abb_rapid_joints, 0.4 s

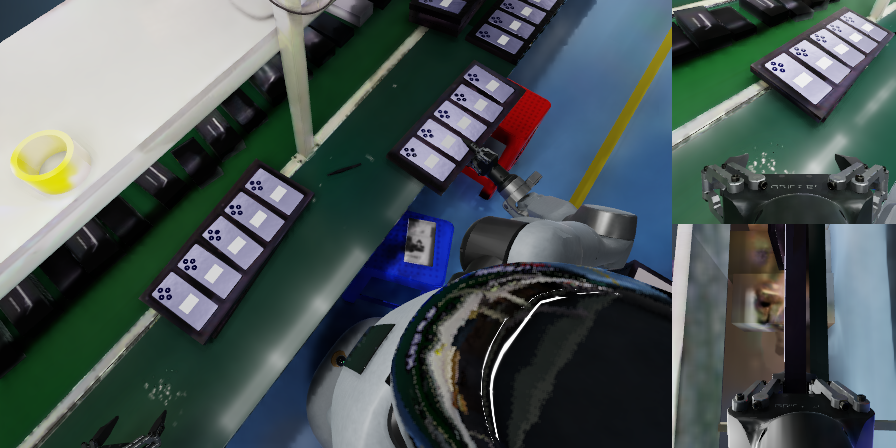R joints 73 -44 -145 45 136 -28 -69, 195 -727 23, 97 -24 3, 3 0 -100, 21. L joints 49 19 25 -110 -74 7 34, 369 348 146, 39 -54 -74, -71 -69 14, 102. Camera 100 51 971, 24 -31 -92, -79 -61 0
T_ROB_R: MoveAbsJ [72.7,-44.3,-145.5,44.8,136.4,-28.3,-69.0], vmax, fine, tool0;
T_ROB_R: g_MoveTo 20.9;
T_ROB_L: MoveAbsJ [49.2,18.8,25.3,-109.8,-73.6,6.6,34.2], vmax, fine, tool0;
T_ROB_L: g_MoveTo 101.8;

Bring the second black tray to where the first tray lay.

T_ROB_R: MoveAbsJ [66.3,-46.4,-144.0,55.6,137.6,-21.6,-67.2], vmax, fine, tool0;
T_ROB_R: g_MoveTo 7.5;
